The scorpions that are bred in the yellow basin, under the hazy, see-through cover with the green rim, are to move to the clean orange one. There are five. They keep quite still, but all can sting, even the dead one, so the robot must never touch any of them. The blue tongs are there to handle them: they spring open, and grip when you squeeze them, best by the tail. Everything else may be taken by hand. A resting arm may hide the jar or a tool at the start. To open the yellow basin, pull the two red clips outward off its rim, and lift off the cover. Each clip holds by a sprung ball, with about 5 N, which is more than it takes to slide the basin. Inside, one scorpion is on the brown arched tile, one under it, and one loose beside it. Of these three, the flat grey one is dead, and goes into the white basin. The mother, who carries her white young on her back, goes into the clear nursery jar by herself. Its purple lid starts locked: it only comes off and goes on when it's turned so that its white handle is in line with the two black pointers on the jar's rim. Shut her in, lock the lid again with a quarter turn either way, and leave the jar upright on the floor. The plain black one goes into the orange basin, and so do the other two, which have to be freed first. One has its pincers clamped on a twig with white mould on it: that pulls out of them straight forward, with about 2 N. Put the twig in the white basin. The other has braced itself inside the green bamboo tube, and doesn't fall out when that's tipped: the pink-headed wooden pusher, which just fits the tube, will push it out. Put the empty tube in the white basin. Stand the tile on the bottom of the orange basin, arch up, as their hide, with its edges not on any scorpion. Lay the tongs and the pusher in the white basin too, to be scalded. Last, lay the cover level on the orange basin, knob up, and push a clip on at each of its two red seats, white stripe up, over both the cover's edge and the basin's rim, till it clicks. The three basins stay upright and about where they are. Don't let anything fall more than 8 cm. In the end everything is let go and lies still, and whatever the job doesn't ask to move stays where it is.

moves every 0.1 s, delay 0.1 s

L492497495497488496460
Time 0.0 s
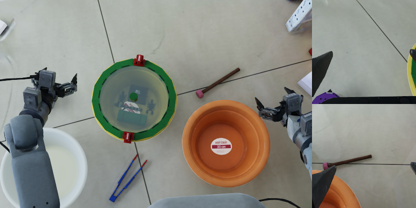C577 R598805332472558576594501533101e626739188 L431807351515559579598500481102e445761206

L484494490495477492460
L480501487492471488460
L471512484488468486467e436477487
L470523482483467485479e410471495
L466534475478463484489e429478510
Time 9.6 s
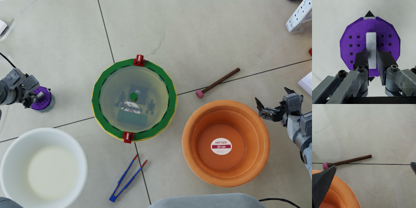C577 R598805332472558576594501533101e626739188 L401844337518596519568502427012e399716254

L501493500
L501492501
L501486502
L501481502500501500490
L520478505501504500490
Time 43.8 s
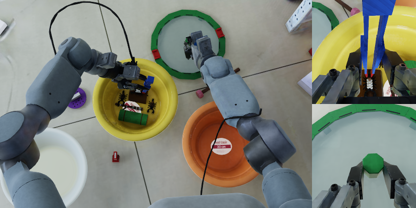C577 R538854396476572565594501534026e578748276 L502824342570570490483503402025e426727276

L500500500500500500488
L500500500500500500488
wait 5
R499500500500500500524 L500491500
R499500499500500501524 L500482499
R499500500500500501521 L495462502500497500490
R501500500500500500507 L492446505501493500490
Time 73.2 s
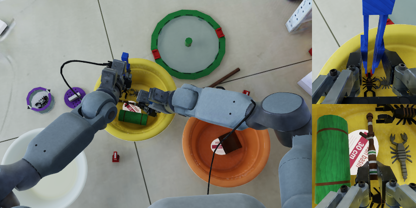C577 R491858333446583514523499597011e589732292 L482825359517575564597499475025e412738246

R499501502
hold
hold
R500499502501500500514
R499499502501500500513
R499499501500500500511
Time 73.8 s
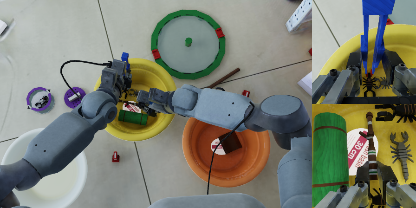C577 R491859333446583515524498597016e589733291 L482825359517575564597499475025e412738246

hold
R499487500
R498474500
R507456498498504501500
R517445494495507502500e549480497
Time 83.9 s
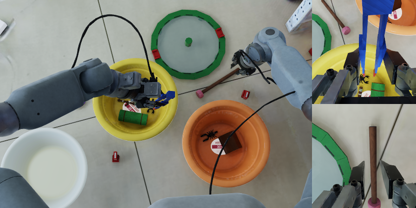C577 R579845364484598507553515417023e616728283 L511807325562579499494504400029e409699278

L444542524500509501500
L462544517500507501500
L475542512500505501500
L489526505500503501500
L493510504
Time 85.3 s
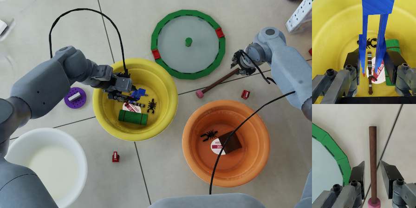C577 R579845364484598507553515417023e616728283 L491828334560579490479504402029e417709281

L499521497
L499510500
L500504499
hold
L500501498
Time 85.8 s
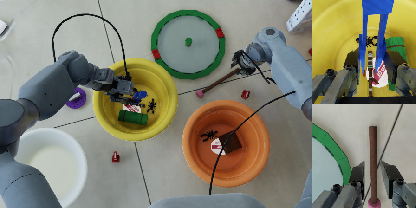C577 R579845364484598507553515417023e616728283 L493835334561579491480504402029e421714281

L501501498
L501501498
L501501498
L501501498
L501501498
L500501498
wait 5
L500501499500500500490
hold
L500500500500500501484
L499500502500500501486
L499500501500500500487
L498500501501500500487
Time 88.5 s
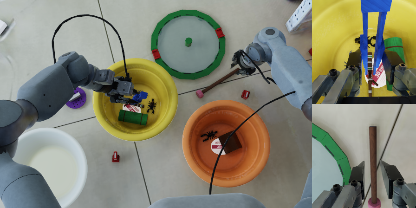C577 R579845364484598507553515417023e616728283 L492833333561579491480504402025e418713280

L498441496497501498490
L488436490497499497490
L480439483498498497490e460474468
L467452470497497498490e457479457
L465460466498497497490
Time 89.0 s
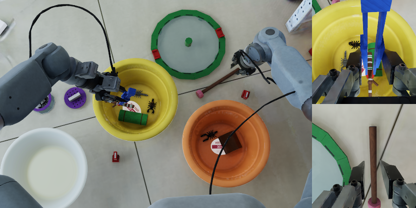C577 R579845364484598507553515417023e616728283 L482808326562578488483499401025e403699270

L460473461498497498490
L457480459498496498490
L456489456498495499490
L454495455499495500490
L457502454499495500490
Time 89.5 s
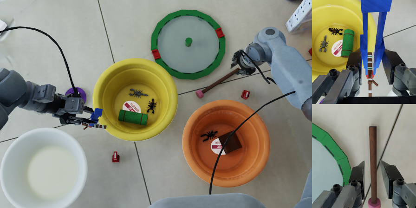C577 R579845364484598507553515417023e616728283 L459798306564576491491496400025e387689245

L457508453499495500490
L458514453499494500490e492491456
L457518454499493501490
L460524455500493501490
L461529458501492501490
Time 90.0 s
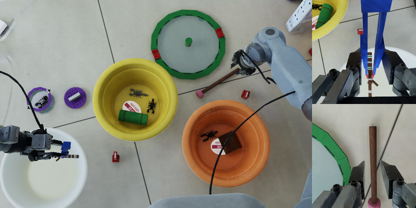C577 R579845364484598507553515417023e616728283 L437804282564577497501495400025e383684223

L465541460500491502490
L468549464501491503490
L481550476501494503490
L491549485500495503490
L499535496
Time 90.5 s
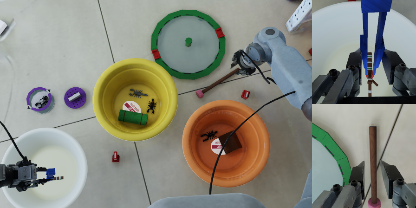C577 R579845364484598507553515417023e616728283 L423824267561579508514498401025e383685221

L499523496
L498510501
L500503501e501506497
Le500504495
hold
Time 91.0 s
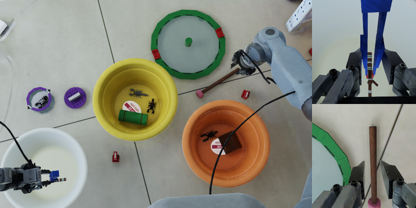C577 R579845364484598507553515417023e616728283 L423834265560580509516499401025e384691226

hold
hold
hold
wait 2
L501500500500500499509
hold
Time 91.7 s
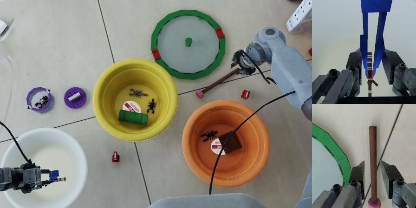C577 R579845364484598507553515417023e616728283 L422834266560580509517499401025e384692226

hold
L502500501
L502500501500500500509
hold
hold
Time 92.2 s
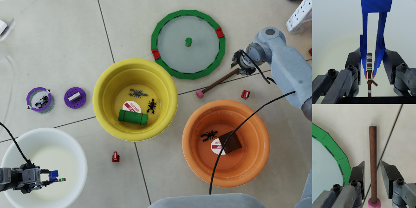C577 R579845364484598507553515417023e616728283 L422834266560579509517499401027e384691225

hold
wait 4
L500483501
L500467501
L511454514495496501500
L524448524490493502500
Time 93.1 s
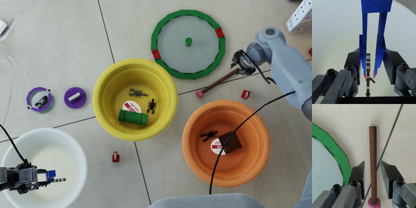C577 R579845364484598507553515417023e616728283 L421826265558581508518496402028e383686221

L541451541493490501500
L546461545496489502500
L551470544497489501509
L551475546498488501500
L553481546500488502500
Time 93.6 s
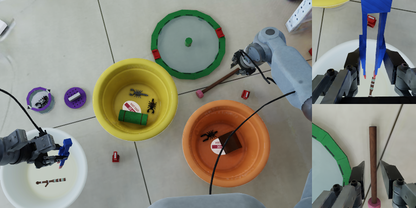C577 R579845364484598507553515417023e616728283 L439807285552585509540486409029e383681217

L553483546501488502500
L554488544501487501500
L554491544501486501500
L555496542502486500500e509531532
L555498542503486500500e513537534
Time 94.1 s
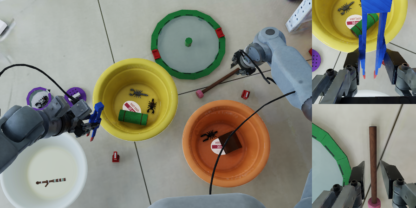C577 R579845364484598507553515417023e616728283 L463802310544587524563489423029e385690231

L555505539503484499500
L555508539504484499500
L553515537505482499500
L551520537507481499500
L548531532509479498500
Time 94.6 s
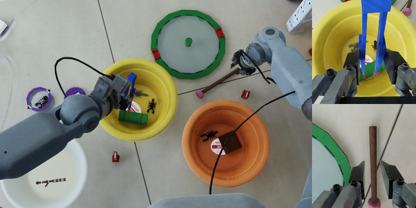C577 R579845364484598507553515417023e616728283 L489805333532583544584496447029e396712249

L545539529510477497500e552559522
L529544515509479498500e546551508
L516544507509482499500
L503531499504490499500
L501515495
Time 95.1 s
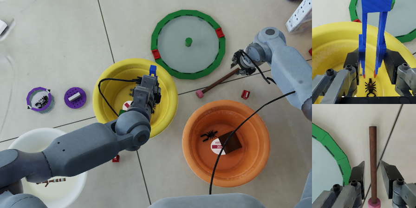C577 R579845364484598507553515417023e616728283 L505820346516572568597499478029e416735257

L497502501
hold
hold
L499512500
L500523499500501500500
L500526496
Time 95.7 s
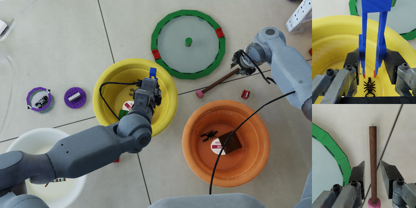C577 R579845364484598507553515417023e616728283 L506825345515571568598499479029e418738256

L500522496
L501512498
L501505498
L502501498
L502501498
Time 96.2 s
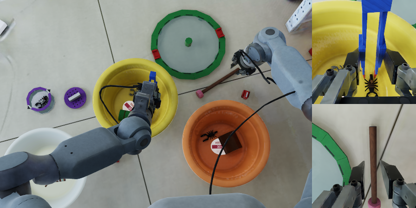C577 R579845364484598507553515417023e616728283 L505832345515572568598499479029e420740256

L502501498
L502501498
L502501498
L502501498
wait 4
L500500500500500500490
hold
L500500500500500500484
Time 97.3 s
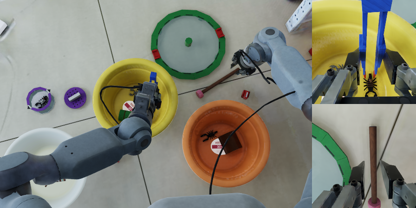C577 R579845364484598507553515417023e616728283 L506832344516572568598499479028e420740256

L500500500500500500486
L500500500500500500488
L500500500500500500488
L500500500500500500488
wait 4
L500490500
L500480500
L502460500499503501490
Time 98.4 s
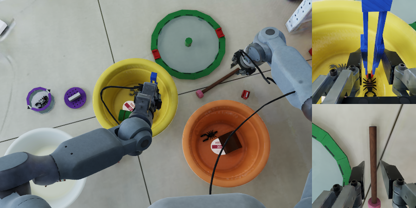C577 R579845364484598507553515417023e616728283 L506830343516572567598499479024e419739256

L504444501499505501490
L516436495500509500490e483484500
L526438485500512500490e488488499
L537451473499514500490
L543460468500515500490
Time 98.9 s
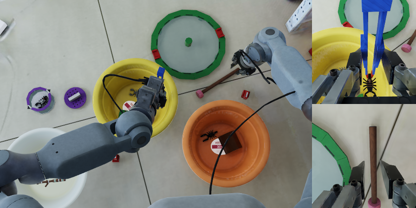C577 R579845364484598507553515417023e616728283 L513806338523575562594501465024e413733257

L548474463500516500490
L551483460499517500490
L550493459500516500490
L550498460500515500490
L550507457500516500490e523502522
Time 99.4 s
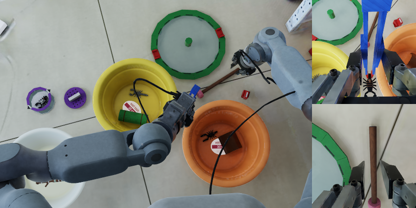C577 R579845364484598507553515417023e616728283 L537796320539575554580501441024e419734262

L549510459501516499490e525500524
L545517462501515500490
L544522462501514500490
L543528463501514500490
L540533463501514500490e532506513
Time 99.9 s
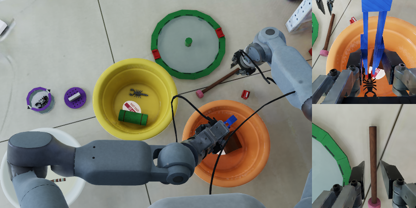C577 R579845364484598507553515417023e616728283 L563803299554573542561501421024e432737271

L535541468502515499490e530505512
L531547474503515499490
L515551487502510501490
L504549495501505501490
L497538502e505512488
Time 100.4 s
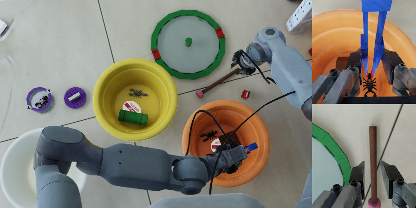C577 R579845364484598507553515417023e616728283 L580823285564570530541502409024e445741274

L497526502e502512487
L498511502
L499504503
L500500503
L500500502
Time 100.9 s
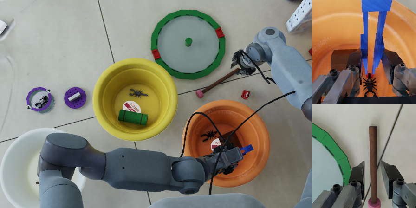C577 R579845364484598507553515417023e616728283 L579832285564571530540503408024e447745271

L500499502
L500500502
L500500502
L500500502
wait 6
L500500500500500500509
hold
hold
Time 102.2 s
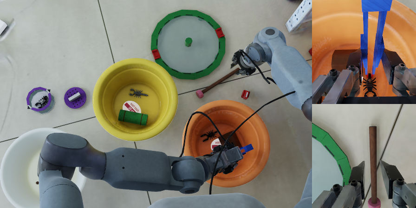C577 R579845364484598507553515417023e616728283 L579832286564571530540503409025e447745271

hold
L500500500500500500509
hold
hold
hold
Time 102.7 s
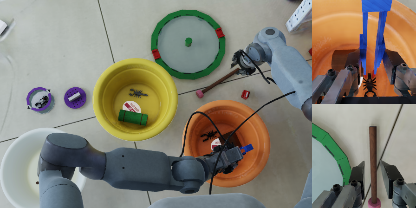C577 R579845364484598507553515417023e616728283 L579832286564571530540503409027e446744271

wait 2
L500483500
L500467500500500500509
L490451510501505500500
L479445518501509502500
L464450534501509502500e459454523
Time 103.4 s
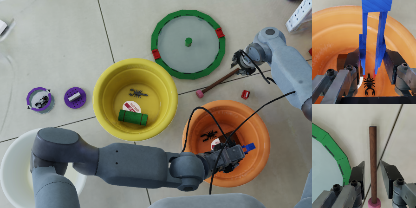C577 R579845364484598507553515417023e616728283 L576819287564572527536503407029e441738274

L460457536501509501500e457449519
L450471543502508503500
L450475542501509503500
L447483544501509503500
L446487546502508502500
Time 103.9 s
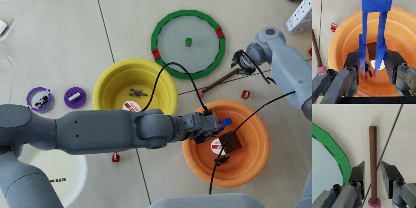C577 R579845364484598507553515417023e616728283 L554802304566574515519503402029e421714282

L444494548502507503500
L443498548501507503500
L443504549501507502500
L441510550501507503500e492493495
L443521548501507503500e500503499
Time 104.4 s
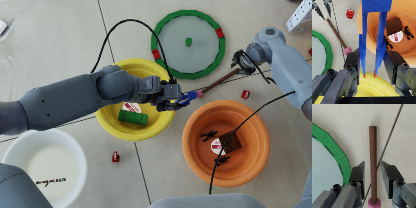C577 R579845364484598507553515417023e616728283 L527799324566575504501505400029e412699281

L447526547501506501500
L453542538500507502500
L459553532500506503500
L473553520500504502500
L482547511500502502500e525532503
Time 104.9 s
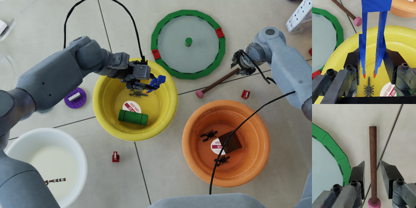C577 R579845364484598507553515417023e616728283 L507816341565576495486506401029e419705284

L491527505e513521499
L497509503
L498499504
hold
hold
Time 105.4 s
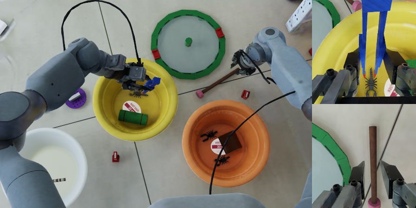C577 R579845364484598507553515417023e616728283 L504826343564577494484505401029e425713285

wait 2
L501511498
L503522495500502500500
L502524494
L499521497
L497512500
L498505499
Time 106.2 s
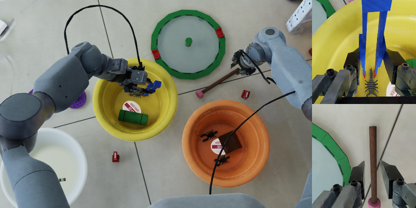C577 R579845364484598507553515417023e616728283 L504833342564577493483506402029e429717285

hold
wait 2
L500501499500500500490
hold
L500501499500500500484
L500501499500500500487
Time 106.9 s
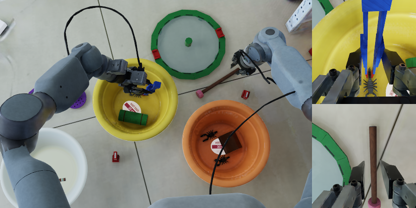C577 R579845364484598507553515417023e616728283 L504834342564577493483505402025e430718285

L500501499500500500488
L500501500500500500488
L500501499500500500488
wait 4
L500490499
L500480499
L496458498500499500490
L492442496
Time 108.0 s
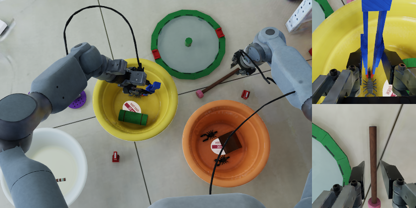C577 R579845364484598507553515417023e616728283 L503830340563577493483504402024e425714284

L481440486500499500490
L474445477
L463456468499500500490e452477460
L459464465e456482455
L457472464499499499490
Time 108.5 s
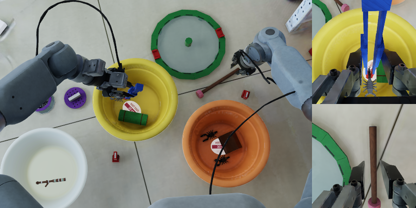C577 R579845364484598507553515417023e616728283 L487806330562578493485503401024e403699270

L455477463
L452482463500499500490
L451487462
L450493462499499500490
L450498463499498501490e484491453
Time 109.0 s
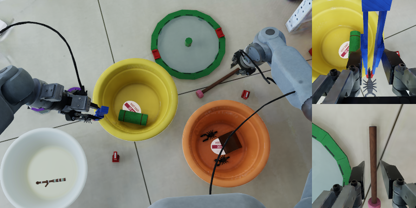C577 R579845364484598507553515417023e616728283 L465798311562578494487502401024e389690248

L449507464e488494457
L450512463
L451523467499498501490
L452533469499497502490
L463547474
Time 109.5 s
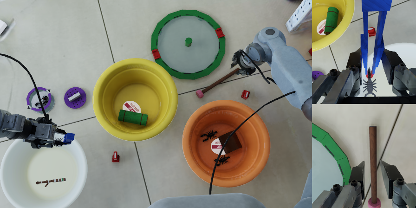C577 R579845364484598507553515417023e616728283 L438804291561579494489501401024e384687230

L469556480498498501490
L482556489
L489551496
L495535499e508525510
L495523499e505518502
